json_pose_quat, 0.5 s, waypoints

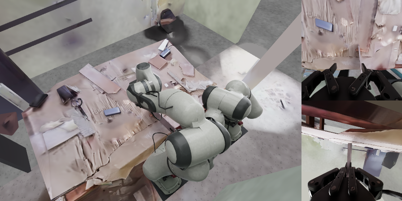R 168 92 101, 99 14 2, -13 98 -17, 9. L 373 183 259, 0 0 -100, 1 -100 0, 88. Camera -126 472 1154, 47 -31 -83, -56 -83 0
{"right": {"position": [0.168, 0.092, 0.101], "rotation": [0.712, -0.108, 0.693, -0.013], "gripper": 0.009}, "left": {"position": [0.373, 0.183, 0.259], "rotation": [0.002, 1.000, 0.007, -0.001], "gripper": 0.088}}

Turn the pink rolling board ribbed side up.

{"right": {"position": [0.170, 0.089, 0.093], "rotation": [0.707, -0.262, 0.650, -0.099], "gripper": 0.000}, "left": {"position": [0.373, 0.184, 0.260]}}
